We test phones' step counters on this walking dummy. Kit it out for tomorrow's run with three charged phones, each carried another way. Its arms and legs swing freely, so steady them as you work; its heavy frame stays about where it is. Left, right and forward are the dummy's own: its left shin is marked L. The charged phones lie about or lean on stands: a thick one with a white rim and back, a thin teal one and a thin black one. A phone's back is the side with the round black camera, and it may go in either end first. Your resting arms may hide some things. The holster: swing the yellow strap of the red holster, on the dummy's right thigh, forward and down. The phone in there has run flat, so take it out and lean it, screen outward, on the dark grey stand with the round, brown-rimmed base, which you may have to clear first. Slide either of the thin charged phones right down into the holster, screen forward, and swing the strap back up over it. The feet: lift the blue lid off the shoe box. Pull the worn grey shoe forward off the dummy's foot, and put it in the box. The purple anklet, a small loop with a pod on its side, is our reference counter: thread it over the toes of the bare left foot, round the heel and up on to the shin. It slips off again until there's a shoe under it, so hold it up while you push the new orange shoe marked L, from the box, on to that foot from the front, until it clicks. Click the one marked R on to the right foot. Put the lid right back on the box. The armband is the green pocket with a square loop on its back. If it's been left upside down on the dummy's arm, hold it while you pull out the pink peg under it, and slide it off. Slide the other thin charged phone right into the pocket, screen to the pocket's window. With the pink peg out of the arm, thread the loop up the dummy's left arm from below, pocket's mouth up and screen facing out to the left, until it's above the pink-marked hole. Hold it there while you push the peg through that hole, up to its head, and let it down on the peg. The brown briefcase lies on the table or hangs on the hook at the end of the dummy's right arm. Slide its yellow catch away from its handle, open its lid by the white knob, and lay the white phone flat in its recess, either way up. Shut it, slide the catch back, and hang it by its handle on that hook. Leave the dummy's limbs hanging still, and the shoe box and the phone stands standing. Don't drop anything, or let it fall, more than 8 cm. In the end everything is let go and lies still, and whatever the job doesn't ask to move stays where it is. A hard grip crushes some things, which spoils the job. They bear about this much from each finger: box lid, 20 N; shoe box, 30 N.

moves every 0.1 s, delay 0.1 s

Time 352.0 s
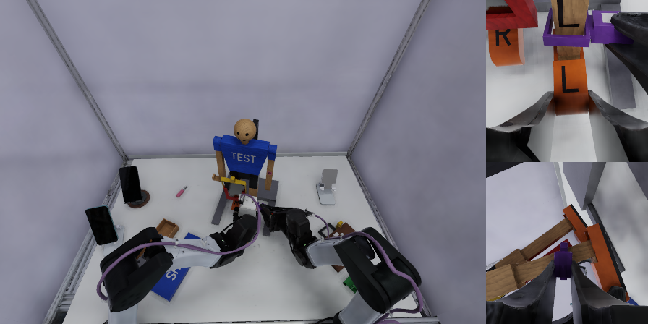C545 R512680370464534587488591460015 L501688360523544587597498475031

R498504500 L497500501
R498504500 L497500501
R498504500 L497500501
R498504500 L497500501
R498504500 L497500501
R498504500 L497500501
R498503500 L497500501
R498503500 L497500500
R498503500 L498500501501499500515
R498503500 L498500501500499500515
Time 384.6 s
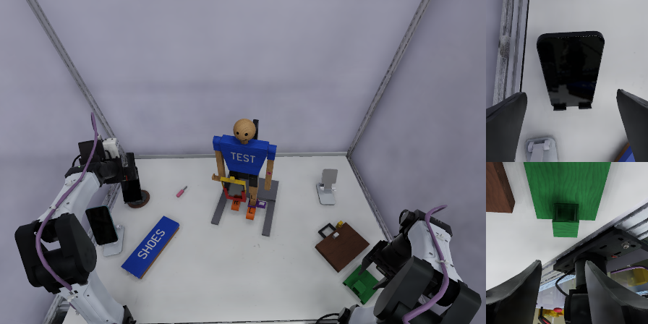C545 R590683306486599491561501420046 L379662392486567573598500519090

hold
hold
L500502498
L500502498
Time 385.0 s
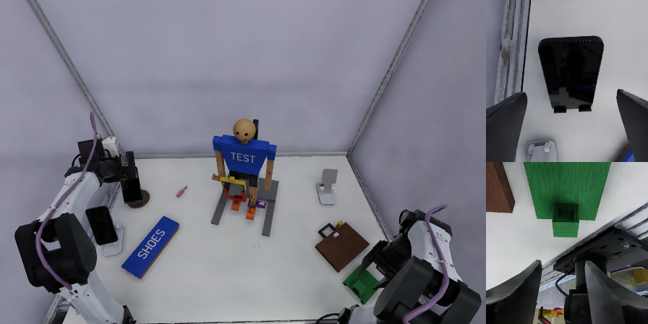C545 R590683306486599491561501420046 L379661393486566573598500519090

L500502498
L500502498
L500502498
L500502498
L500502498
R500512500 L500502498
R500522499 L500502498
R499528498 L500502498
R498529497 L501502499
R499526499 L501502499
R500522500 L501502499
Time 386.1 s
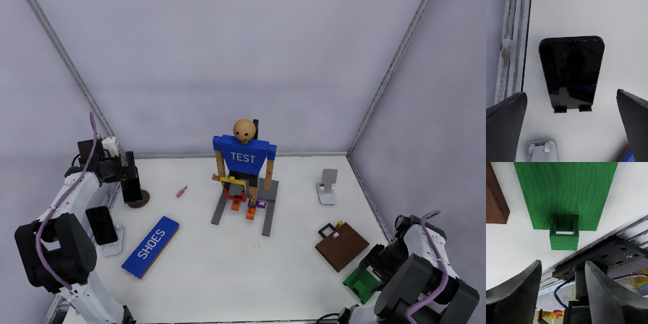C545 R589689305486599491561501420046 L379661393486566573598500519090

R500519499 L501501499
R499516499 L501502499
R499515498 L501502499
R498515498 L501502499
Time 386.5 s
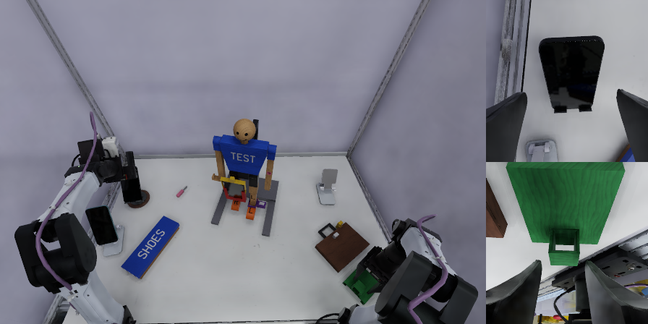C545 R590693306487599492561501420046 L379661393486566573598500519090

R498515497 L501502499
R497515497
R497512497 L501502499
R497509497
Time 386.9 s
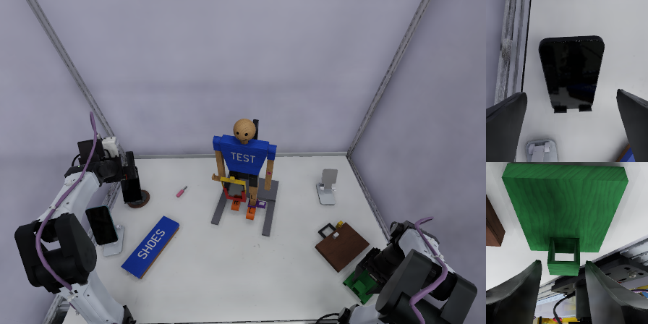C545 R589696306487599492561501420046 L379661393486566573598500519090

R498506497
R497506497
R497506497
R497506496
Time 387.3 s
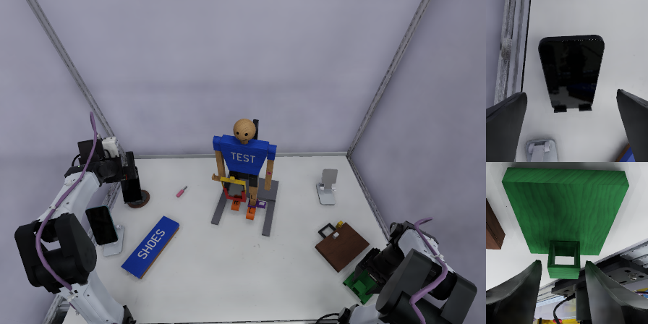C545 R590697306488599493561502420046 L379661393486567573598500519090

R497505497
R498503498
hold
hold
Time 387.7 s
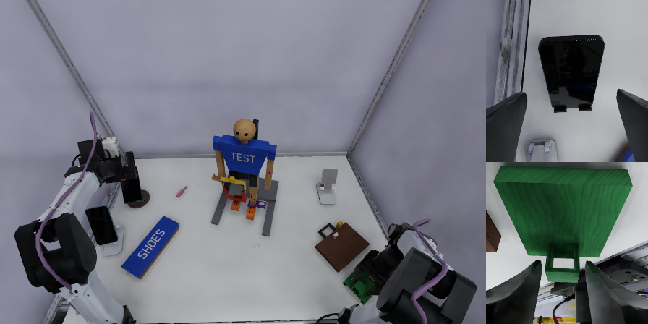C545 R589698305486599491561501420046 L379661393486567573598500519090

R500500499500500500460
R499500499500500500460
R499500499500500500467
R500499500500500500471
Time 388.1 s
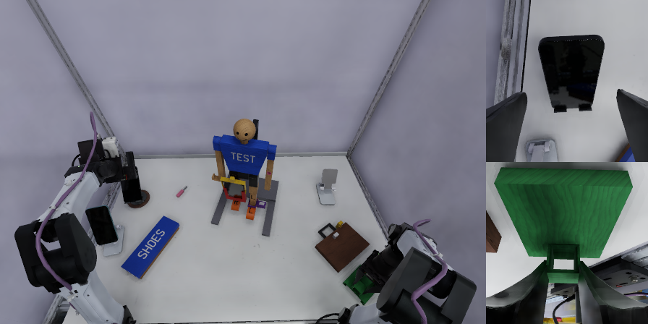C545 R589698305487599491561501420030 L379661393486567573598500519090

R500499500500500500471
R500499500500500500471
R500499500
R500499500
R500499500
hold
R500500500 L499506507
L499511513500499500500
L499514517
L498510520
L498499522505498502500
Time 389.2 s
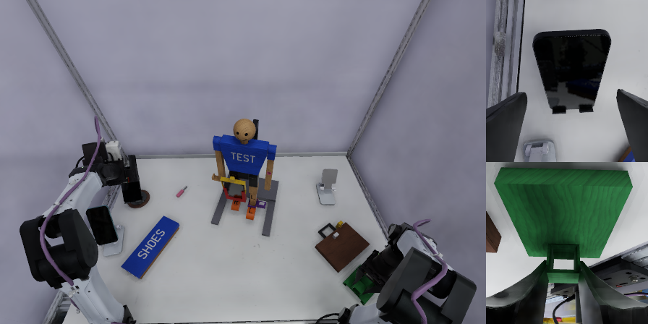C545 R589698305487599491561501420030 L379669393487571569598500519090

L498489524508499502500
L497484524509499502500
L496481522509499502500
L496483521508499502500
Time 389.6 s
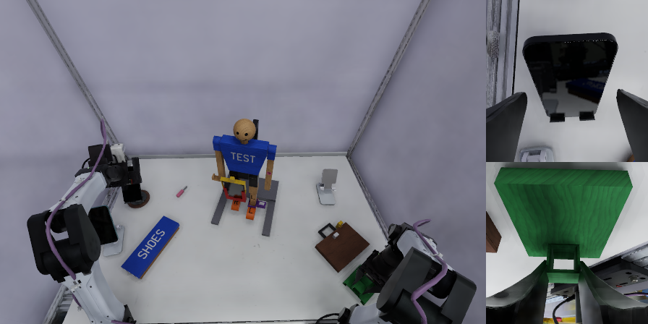C545 R589698305487599491561501420030 L379673395487572568598500519090

L497485521508499501500
L497486522508499501500
L497486521507499501500
L498484518507499501500
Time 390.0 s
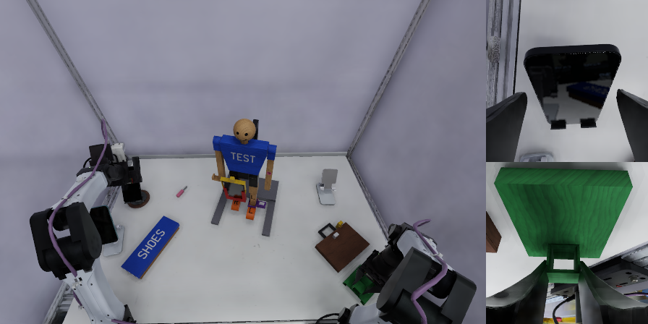C545 R589698305487599491561501420030 L378674397486571569598501519090

L498481516508499501500
L499480514507499501500
L499480514507499501500
L499481514507499501500
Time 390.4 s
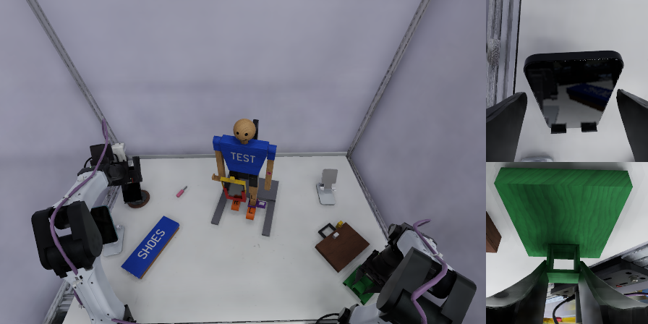C545 R589698305487599491561501420030 L378674398486571569598501519090

L499483512507499501500
L500490508505499501500
L500496504
L500498501
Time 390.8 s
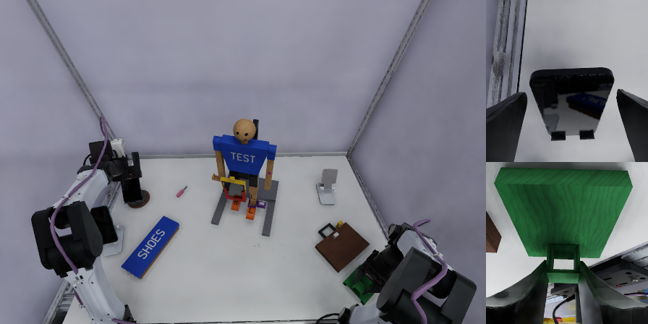C545 R589698305487599491561501420030 L377670402485567573598501520090

hold
L500500499499500500460
L500500499499500500460
L500500499499500500460
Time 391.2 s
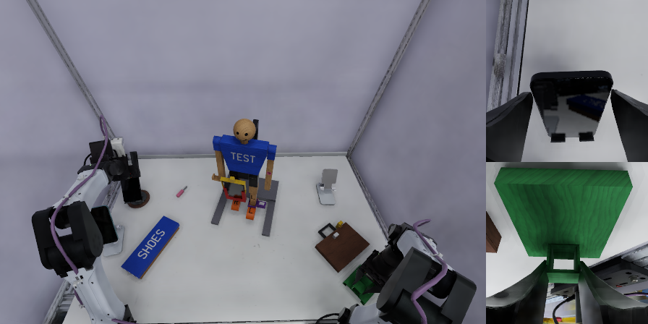C545 R589698305487599491561501420030 L377670402484566573598501520074

L500500499499500500460
L500500499499500500460
L500500499499500500460
hold
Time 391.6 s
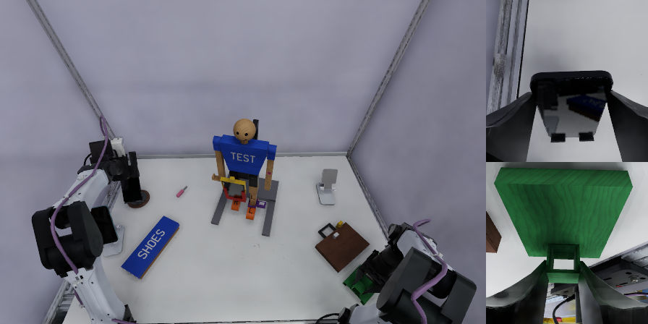C545 R589698305487599491561501420030 L377670402484566573598501520070

hold
hold
hold
R500486499 L499491506
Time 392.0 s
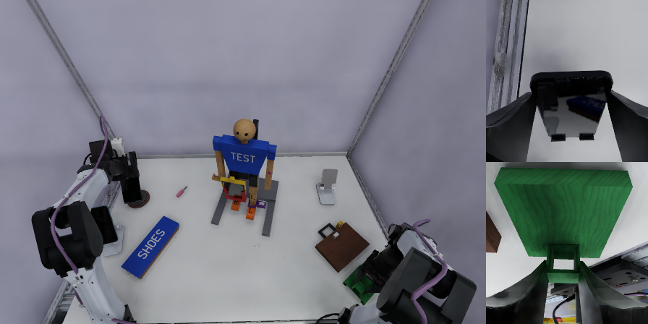C545 R589698305487599491561501420030 L377670402484567573598501520070

R499472499 L498481513
R495462497504496499490 L498469512
R491455496508492498490 L500461507
R484463491511487498490 L509461491501503497490
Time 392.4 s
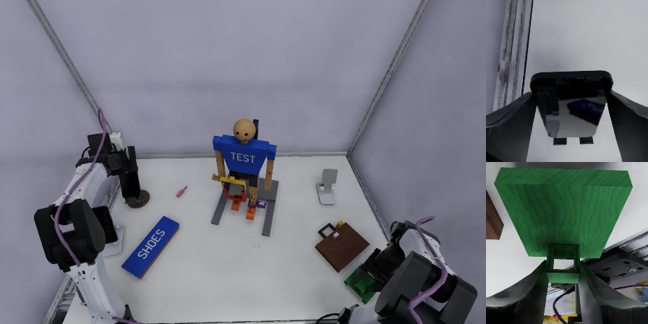C545 R589693305487599493561502421030 L376664406484567573598501520070

R480471487511483500490 L517464481500505495490
R481481489510483501490 L520472477499506493490
R481489490509482501490 L531466475501510490490
R481494492509481501490 L539455477505513487490
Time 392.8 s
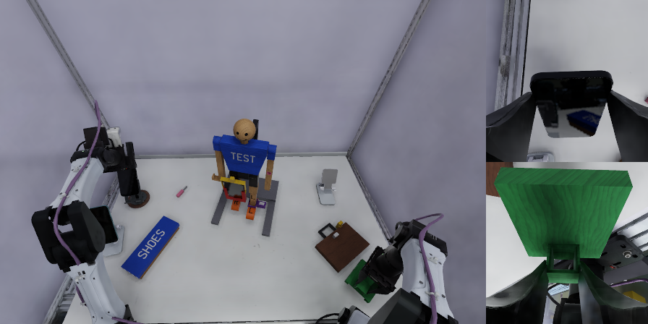C545 R585684302491600504569509428030 L378660403488570570598499519070

R484495495509482501490 L540453480507513486490
R487496501511481500490 L545453480508515484490
R490497506512481499490 L548457479507516483490
R491498509511482499490 L545463480506515484490
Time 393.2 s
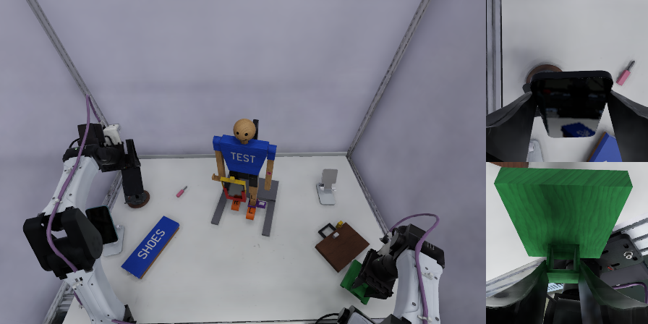C545 R581683300491599511579514441030 L387652398502569572599487509070

R495499516512482498490 L548464478506516483490
R499499523514481498490 L550464476506517482490
R501500525514483498490 L546467476505516483490
R502500529516482497490 L548468474504517482490
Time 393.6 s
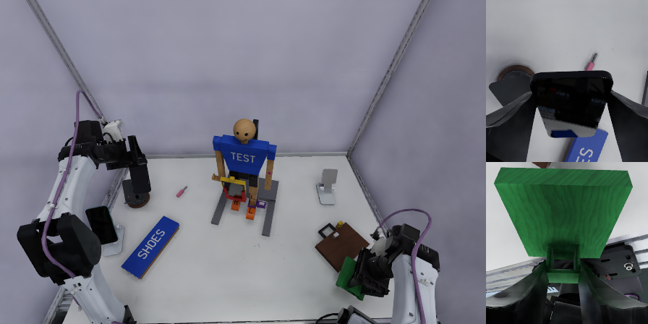C545 R578683302488598517587518455030 L398644395519565574597475497070

R502499532517481496490 L550469472503517481490
R501499531516482496490 L547473473503516482490
R501497533517482496490 L549471471503517481490
R501497534518482496490 L551469470503518480490
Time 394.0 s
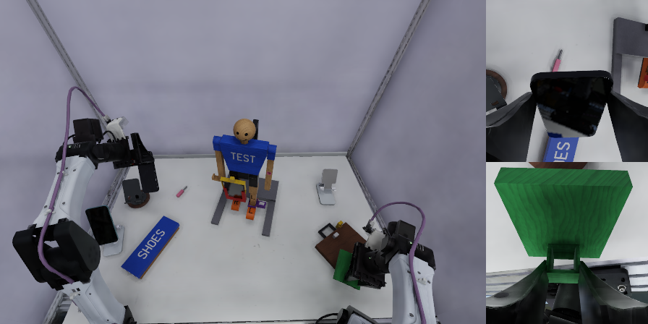C545 R578684308487596526593521470030 L408639391536560572592463485070

R500496533517483496490 L547470472503517481490
R499495534518482496490 L548469470503518480490
R498494535518481496490 L549469468503518480490
R498494533517483496490 L545470470503517481490
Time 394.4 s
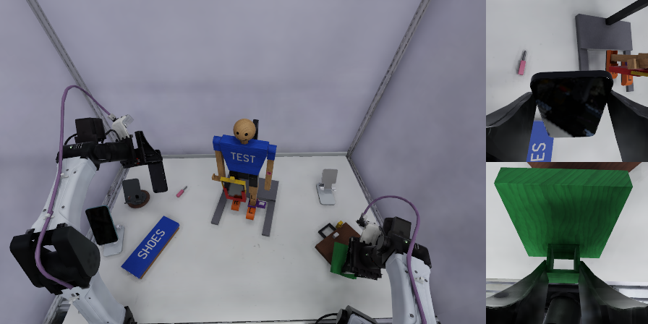C545 R577684315485593535597521486030 L419633387552552568583451474070

R497493534518482496490 L547467470504518481490
R496492535518481496490 L548464470505519480490
R496492533517482496490 L543466472505517481490
R494491534518482496490 L544465470505518480490
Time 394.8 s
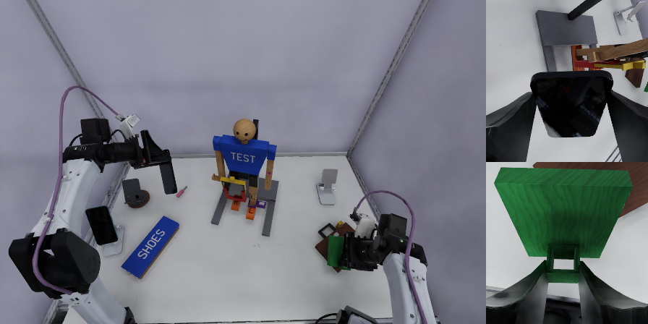C545 R576683321481589542598520502030 L431628382567544561572440465070

R493490535519482496490 L544463469506518480490
R493491533518483496490 L541465470506518481490
R492488534519482496490 L542463469506519481490
R491487535520481495490 L542462468506519480490
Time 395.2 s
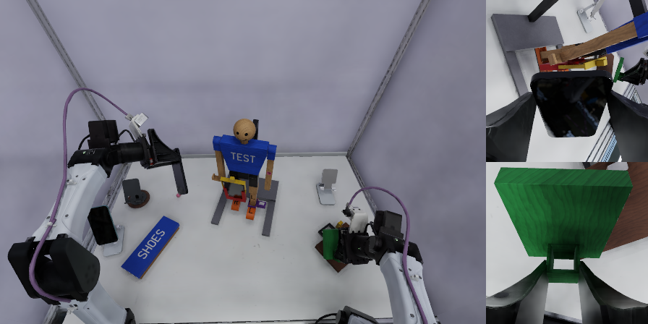C545 R573682327477584549597516518030 L442622378579532553557431456070

R491487533519482496490 L538465469506518482490
R488486534520480495490 L538465467505518482490
R486484536522479495490 L538463466506518482490
R483481538524477494490 L531472463506515485490
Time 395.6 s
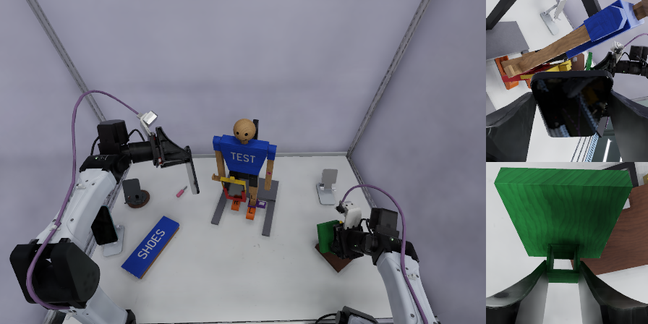C545 R571680333472578555594510534030 L454616373588518544540424449070

R481479539525476494490 L523482459505512489490
R480477538526476494490 L511486466505508493490
R478476537527475494490 L504486475505506496490
R478475534526476495490 L501487483505505497490
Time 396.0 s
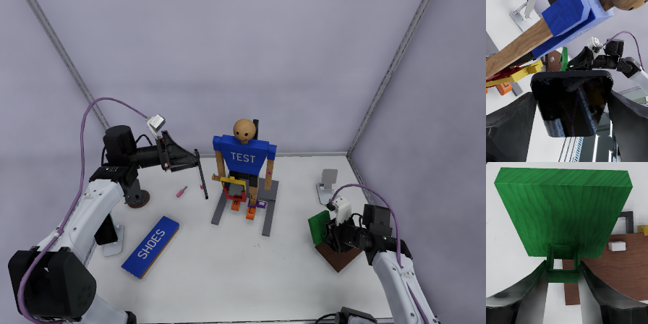C545 R565677340463570561585500552030 L461613367593508537529422445070

R479475531524478495490 L501493486504504498490
R482476528522481496490 L500495487503504498490
R487480522518486497490 L500496487502504499490
R489482520517488497490 L500496488502504499490
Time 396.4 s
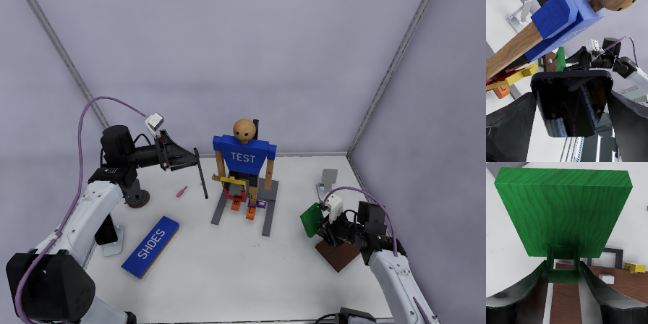C545 R560674346454562564575488565030 L461612366593506536527423443070

R489483518515489498490 L500496491502502499490
R488483516515489498490 L500498495
R488482516515489498490
R488483516514490498490 L499502503
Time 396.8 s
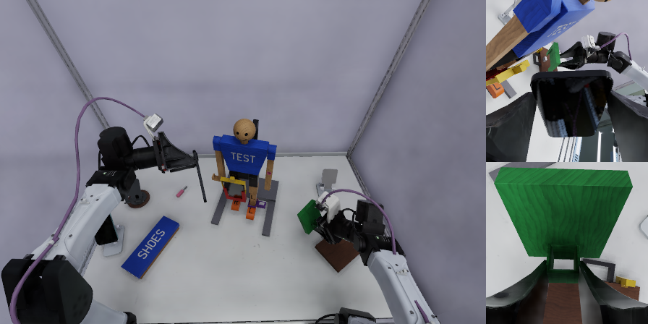C545 R558672348451558565570482569030 L461610362594504533524424440070

R488483515514490498490 L499503503
R489484514513491498490 L500503503
R492486513511492499490 L500503503
R494487512510494499490 L500503503
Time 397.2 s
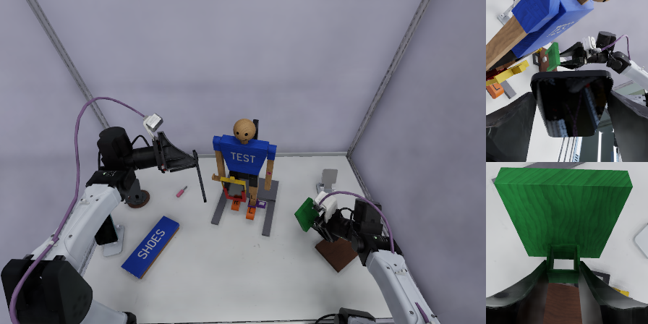C545 R555671349448555565566478572030 L461610362594504533524424440070

R495488511509495500490 L499503503
R496488510509495500490 L500503503
R496488510508495500490 L500503503
R496489509508495500490 L500503502
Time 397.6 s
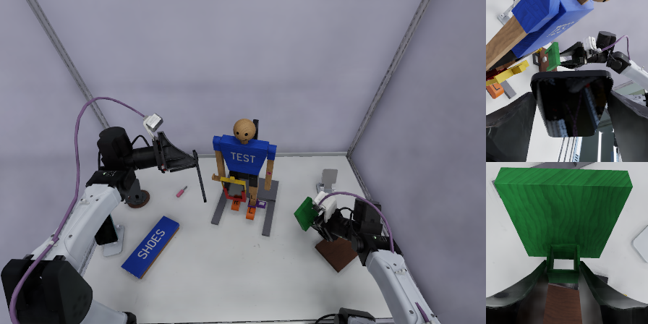C545 R555670350447554565565477572030 L461610362594504533524424440070

R496490509507496500490 L500503503
R498491507506498499490 L500503503
R499494505504499499490 L500502502
R500497502 L500502502
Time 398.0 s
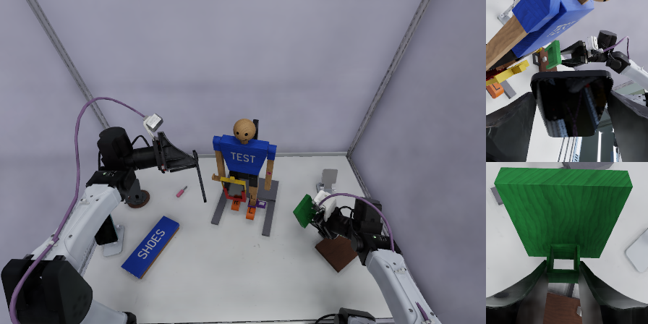C545 R554668352445551566563473573030 L461610362594504533524424440070

L500502502
L500502502
L500502501
hold
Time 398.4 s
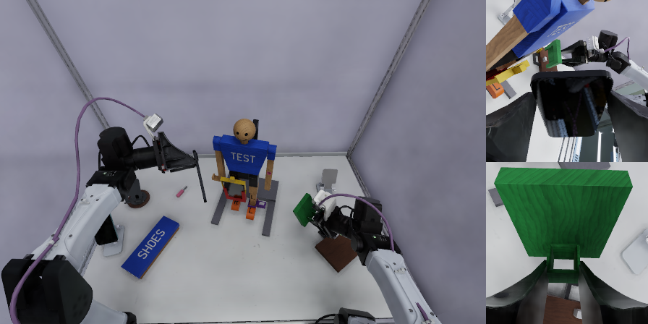C545 R554668352445550567562471573030 L461610362594504533524424440070

hold
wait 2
R493494503505495499490
R484489507511489497490
R477483509516485496490
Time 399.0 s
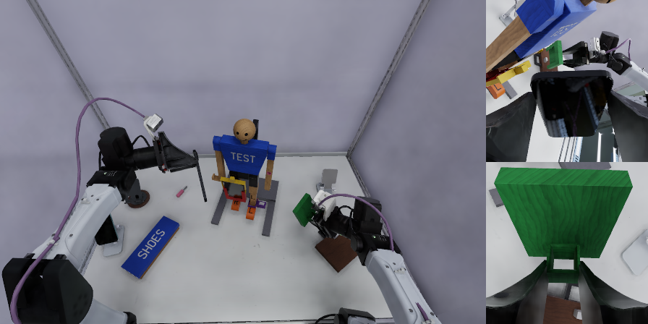C545 R553667352444549567561470573030 L461611363594504534525424440070

R473480510520482496490
R473479509521481496490
R473479508522481496490
R472479506522481496490
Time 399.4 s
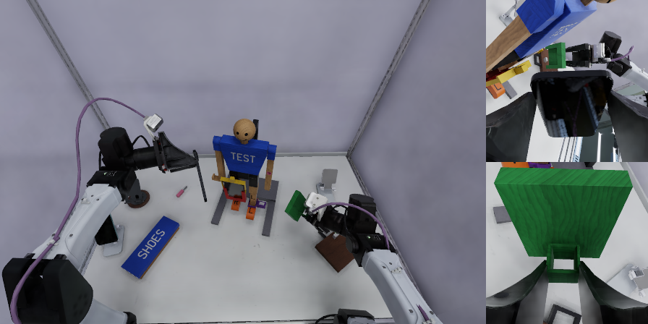C545 R545662355434540564547455576030 L461611363594504534525424440070

R471480505522481496490
R471481502522482496490
R472480501522482496490
R472480498523483496490
